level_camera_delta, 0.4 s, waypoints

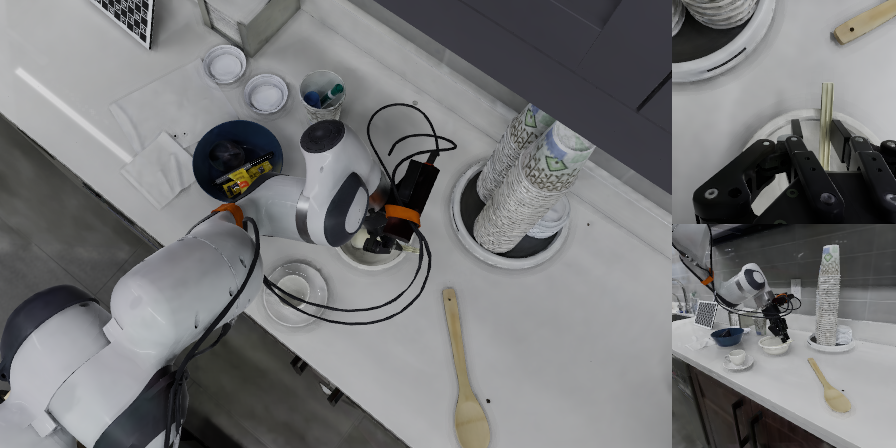R 116 1124 335, 40 90 -17, -40 0 -92, 32. Camera 1192, 0 95 31, 100 0 0

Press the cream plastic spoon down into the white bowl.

R456424490500501500526
